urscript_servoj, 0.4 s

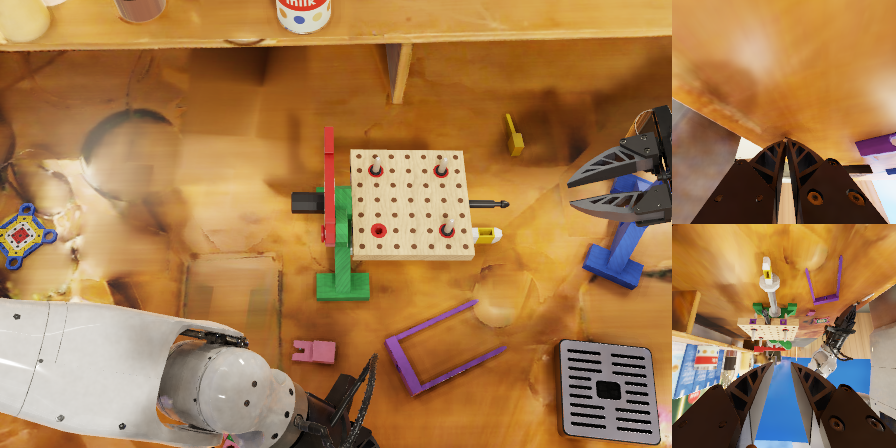R joints 47 -28 -83 -89 -96 31 -67, 380 -229 225, 4 89 -45, -100 3 -2, 21. L joints 5 -44 45 -127 140 -13 14, 135 -9 15, -24 -61 -75, 93 -36 -1, 7. Camera 94 39 784, 42 -1 -91, -4 -100 0
servoj([0.8221, -0.4923, -1.4544, -1.5458, -1.6731, 0.5368, -1.1641]) # right
rq_move(194) # right
servoj([0.0844, -0.7642, 0.7919, -2.2244, 2.4443, -0.2337, 0.2421]) # left
rq_move(235) # left

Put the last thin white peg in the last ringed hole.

rq_move(191) # right
servoj([-0.0155, -0.6935, 0.7204, -2.3488, 2.2937, -0.3357, 0.2626]) # left
rq_move(255) # left
